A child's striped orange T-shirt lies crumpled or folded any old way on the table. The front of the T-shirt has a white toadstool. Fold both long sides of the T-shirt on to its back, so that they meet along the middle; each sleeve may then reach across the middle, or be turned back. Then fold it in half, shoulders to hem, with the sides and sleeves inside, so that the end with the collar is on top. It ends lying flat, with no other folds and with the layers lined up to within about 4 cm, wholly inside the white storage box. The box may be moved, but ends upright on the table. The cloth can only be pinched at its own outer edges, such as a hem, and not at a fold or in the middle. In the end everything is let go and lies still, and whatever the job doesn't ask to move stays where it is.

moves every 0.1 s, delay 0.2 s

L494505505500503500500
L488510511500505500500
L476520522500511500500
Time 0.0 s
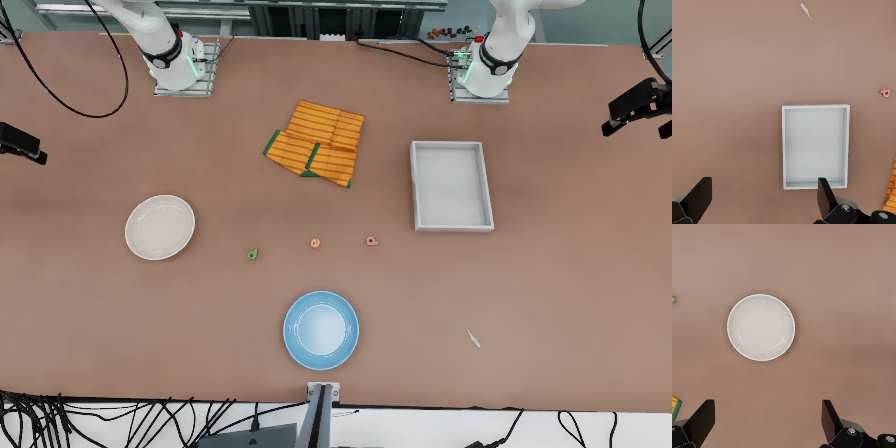C572 R361633323499600509400499500089e364568436 L618617326499600503400499506089e626565440

L466527531499515500500
L456534543498520501493
L451538552498523501493
L449541558497524501490
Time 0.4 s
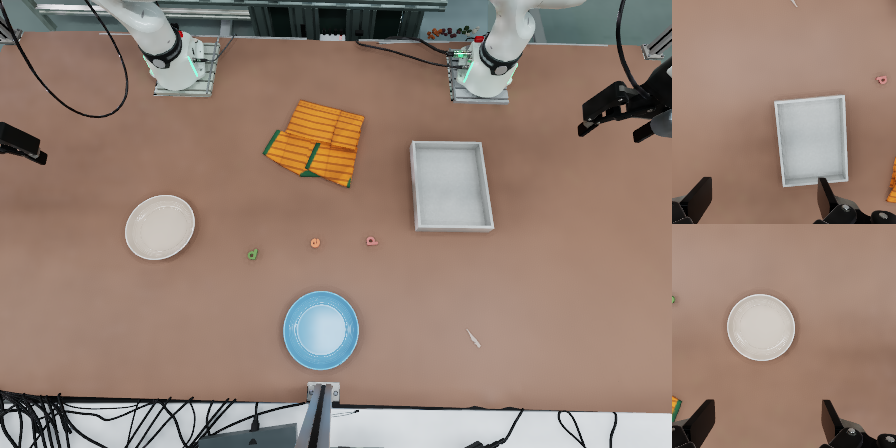C572 R361633323499600509400499500089e364568436 L607626332500600504402499521086e625564446

L449542559497524501500
L450543559497524502493
L450543558497525502500
L451543556498525502493
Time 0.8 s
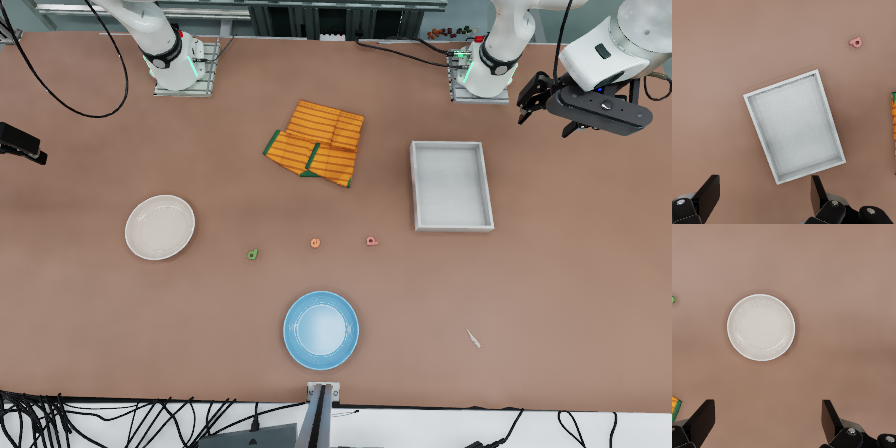C572 R361633323499600509400499500089e364568436 L590640347501600504411499545077e625564457

L451542554498525502500
L451542553498524502494
L451541552498524502500
L452541552498524502493
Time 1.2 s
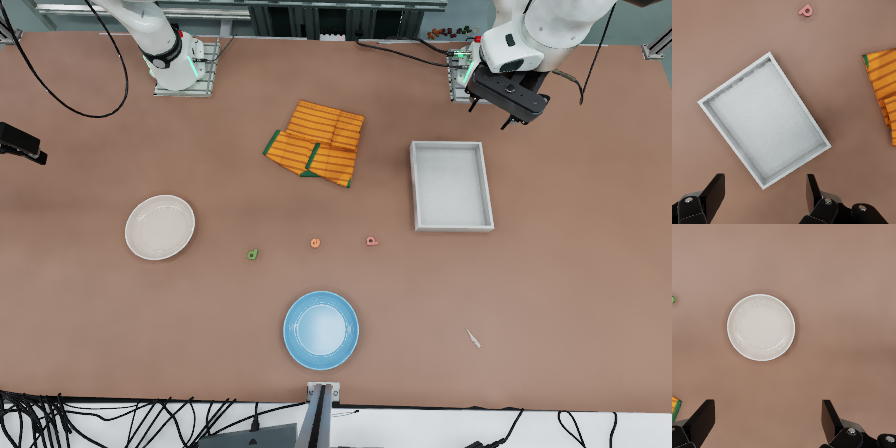C572 R361633323499600509400499500089e364568436 L574654363501600503425499566070e625564464

L452540551498525503500
L452540551498525503493
L452539550498524503500
L451539549498524502493
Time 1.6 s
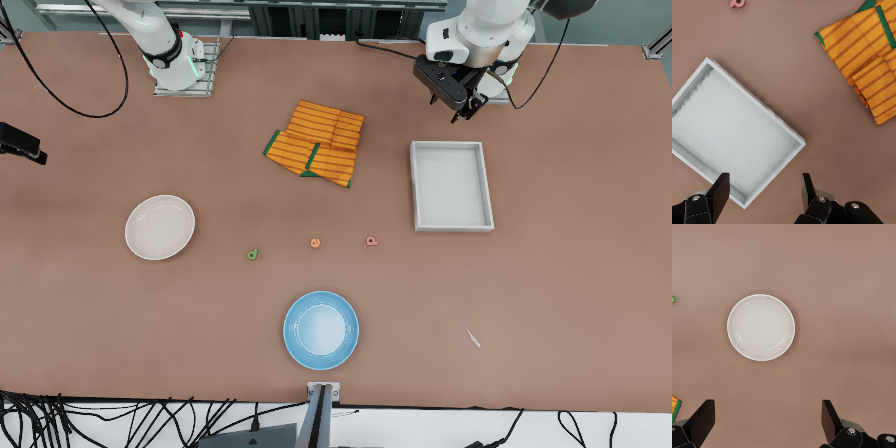C572 R361633323499600509400499500089e364568436 L559666376501600503441498581065e625564467

L450540548499524502500
L447542547500525502494
L446545546500525502500
L445546546501525502494
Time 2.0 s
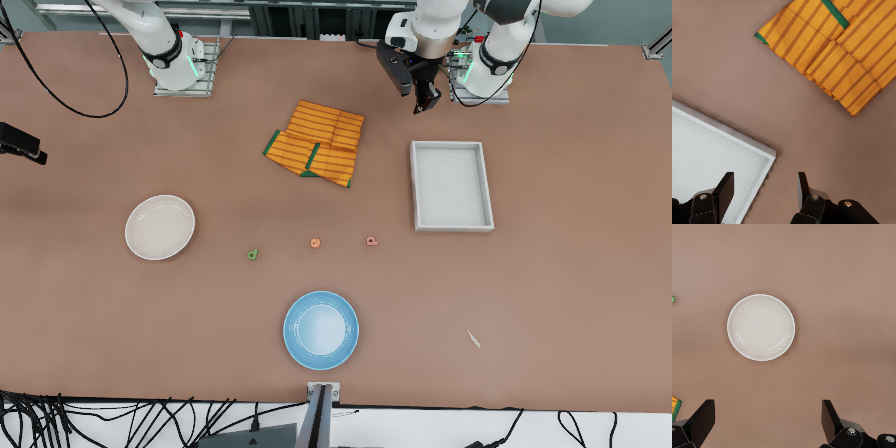C572 R361633323499600509400499500089e364568436 L543680393501600500466501594057e623564465

L445547546501525501500
L445546545501525501493
L445546543500525500500
L442545542500525500493
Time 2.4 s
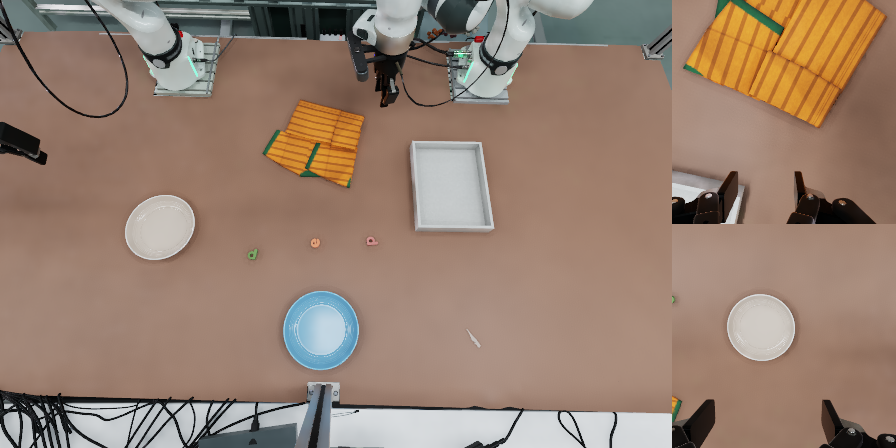C572 R361633323499600509400499500089e364568436 L529692407499600500487500599052e616565459

L440544542501524500500
L442541539501521500494
L446539536501519501500
L456531527501514501500
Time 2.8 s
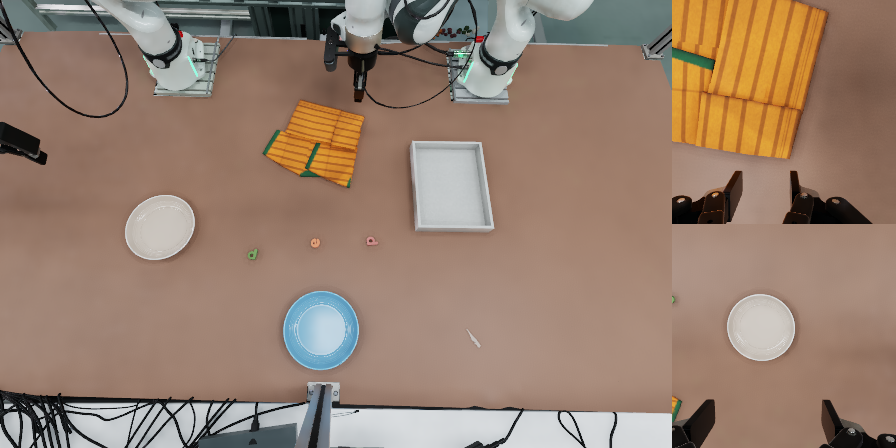C572 R361633323499600509400499500089e364568436 L514705421500600499515501599044e605567447

L465523520501510501500
L477512509500505500500
L485504501
L491499497
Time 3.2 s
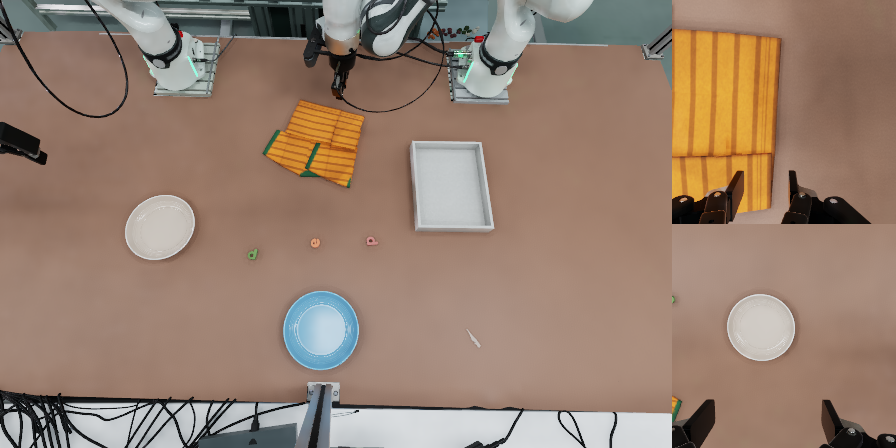C572 R361633323499600509400499500089e364568436 L503714430500600503529498596042e595573438

L495497495
L497497496
L498498496
L498498497
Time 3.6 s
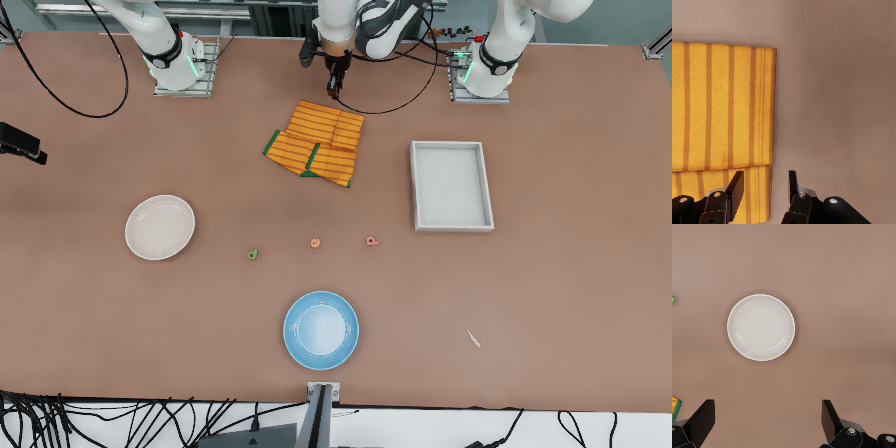C572 R361633323499600509400499500089e364568436 L502714429499600502529498596042e594574436

L499499498
hold
hold
hold
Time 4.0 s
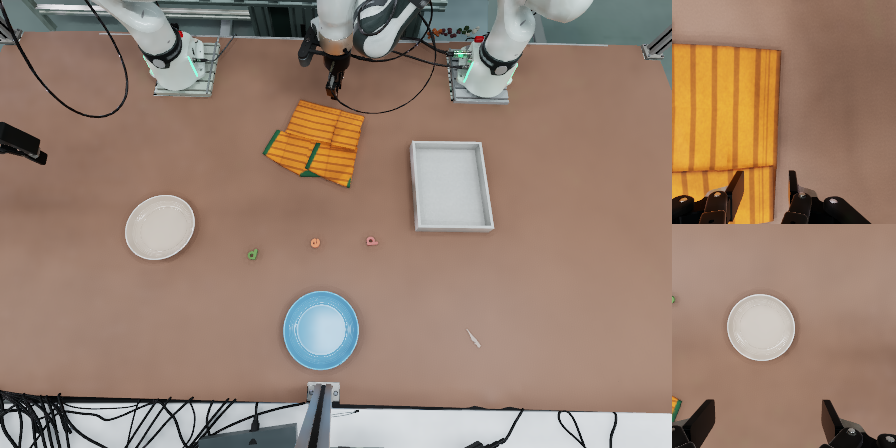C572 R361633323499600509400499500089e364568436 L501714429499600501528500596042e594574436

hold
hold
L499509501500501500494
L497518501500501500494
L494535504501501500486
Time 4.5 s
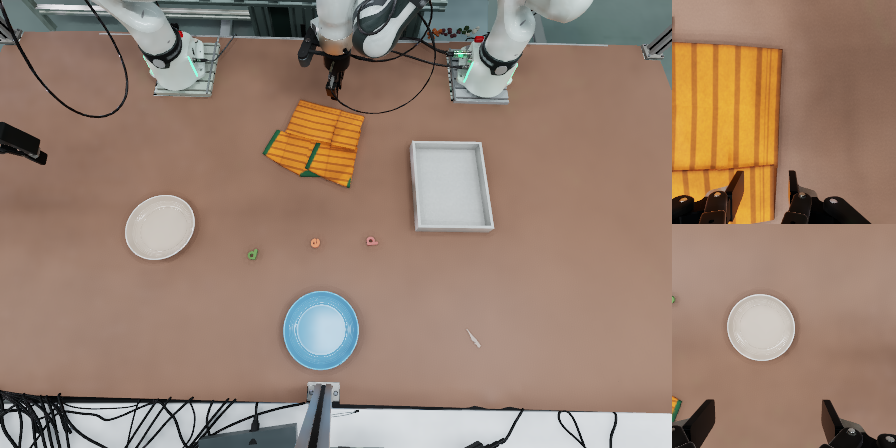C572 R361633323499600509400499500089e364568436 L501714428500600500529500596042e593574436

L490549506502501501491
L488551507502501502488
L488547508503501502500
L489535506503501502500
